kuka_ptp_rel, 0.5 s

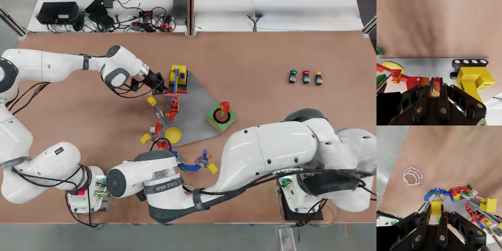R joints 78 32 19 -80 -24 92 -30, 44 107 244, 27 -26 -93, 76 65 3, 26. L joints 41 58 -69 -127 51 153 -143, 469 148 115, -4 -52 -85, 100 -7 0, 16. Camera -83 20 1058, 34 0 -94, 0 -100 0

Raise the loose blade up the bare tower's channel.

R: PTP_REL {A1 -0.16, A2 -0.16, A3 0.12, A4 -0.22, A5 -0.02, A6 0.26, A7 0.11}
R: GRIP(37.7)
L: GRIP(0.4)
